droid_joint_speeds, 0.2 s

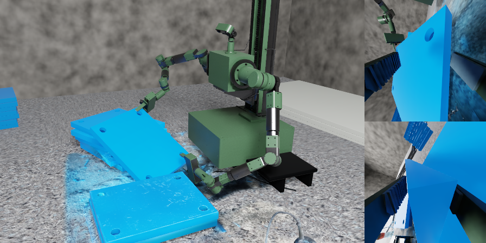R joints -28 36 -3 -123 -10 45 143, 530 -274 292, 84 40 -37, -4 -62 -78, 53. L joints 75 63 -38 -66 37 -55 25, 353 148 96, 11 -99 -8, -20 6 -98, 83. Camera 938 1742 965, -32 -88 -34, -94 34 0

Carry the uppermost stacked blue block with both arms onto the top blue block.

[0.01, 0.01, 0.00, -0.02, 0.02, 0.03, -0.01, 0.87, -0.01, 0.03, -0.02, 0.11, -0.06, -0.13, 0.06, 0.04]
